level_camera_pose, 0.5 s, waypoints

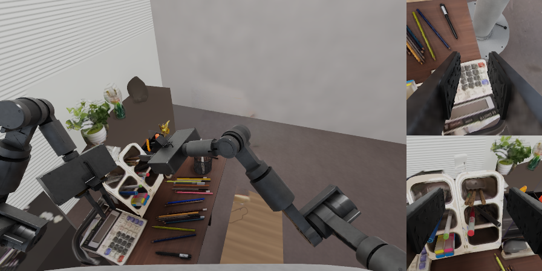R -189 485 476, -80 45 39, 44 -1 90, 59. L -279 529 285, 39 84 -37, -51 -14 -85, 24. Base. Camera 746, 0 65 76, 100 0 0
R453621369420545539544499590059 L430632321539584463449486415024 B500500500

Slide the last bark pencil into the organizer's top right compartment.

R460617367420546539543499590060 L430632321540584463449486415025
